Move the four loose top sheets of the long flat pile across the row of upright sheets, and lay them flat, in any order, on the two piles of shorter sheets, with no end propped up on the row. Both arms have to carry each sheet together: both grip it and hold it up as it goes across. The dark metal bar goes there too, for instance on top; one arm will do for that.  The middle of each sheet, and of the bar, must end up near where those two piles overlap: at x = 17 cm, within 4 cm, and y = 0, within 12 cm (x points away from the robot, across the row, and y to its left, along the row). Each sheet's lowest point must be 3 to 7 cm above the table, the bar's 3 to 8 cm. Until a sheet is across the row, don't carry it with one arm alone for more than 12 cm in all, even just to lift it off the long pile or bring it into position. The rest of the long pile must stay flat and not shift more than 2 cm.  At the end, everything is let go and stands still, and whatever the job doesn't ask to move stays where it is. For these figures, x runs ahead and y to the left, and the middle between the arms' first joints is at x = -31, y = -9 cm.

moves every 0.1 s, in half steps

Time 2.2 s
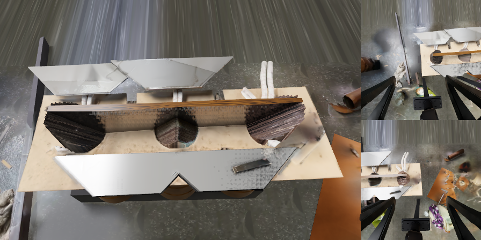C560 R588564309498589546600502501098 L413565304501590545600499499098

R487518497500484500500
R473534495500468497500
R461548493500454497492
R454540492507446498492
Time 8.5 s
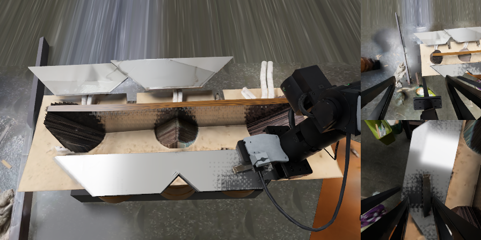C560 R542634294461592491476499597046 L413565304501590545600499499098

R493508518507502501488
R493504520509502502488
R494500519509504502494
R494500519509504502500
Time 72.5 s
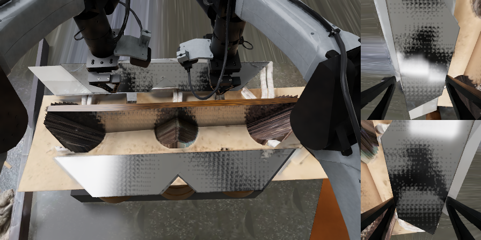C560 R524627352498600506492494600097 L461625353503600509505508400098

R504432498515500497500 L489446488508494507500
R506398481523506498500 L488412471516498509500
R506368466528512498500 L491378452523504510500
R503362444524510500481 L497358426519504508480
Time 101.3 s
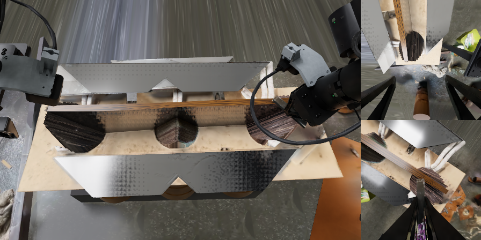C560 R554609318479594528581501558014 L434593307499600506503506400098

R443464557512506508490
R443464557512508508490
R439466559512508508490
R419466567512506508490
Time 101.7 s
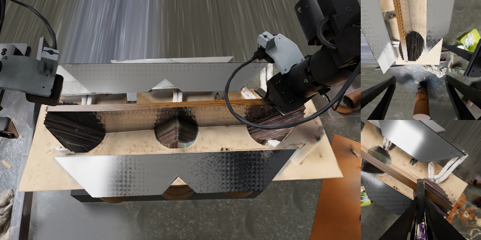C560 R545609325480594528581500558014 L434593307499600506503506400098

R439468553512506508490
R442468553512508508490
R436468556512508508490
R420470566511506509490
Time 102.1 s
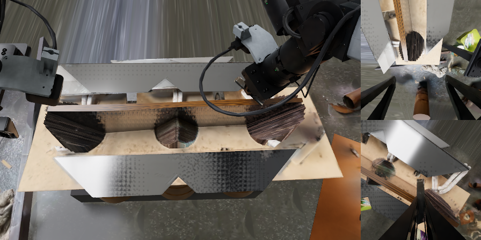C560 R535610331480594529582499558014 L434593307499600506503506400098

R413474565509504508490
R415476562509506508490
R419476557508506507490
R422480551505506507490
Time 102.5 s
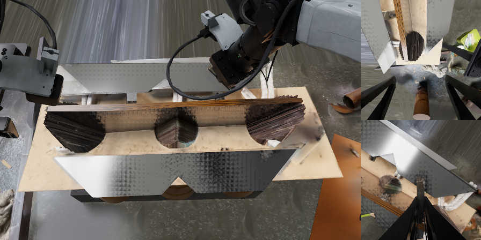C560 R521611341478592531581499559014 L434593307499600506503506400098

R423484550503506505490
R427486545502506504490
R431498541502506504490
R433506538499506504490
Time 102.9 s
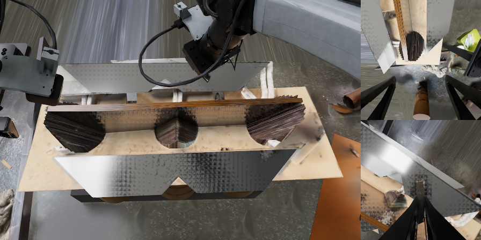C560 R509613349478592533581499558014 L434593307499600506503506400098

R444508531499506504490
R455514525500506503490
R467514517500506503490
R473512516502504504490
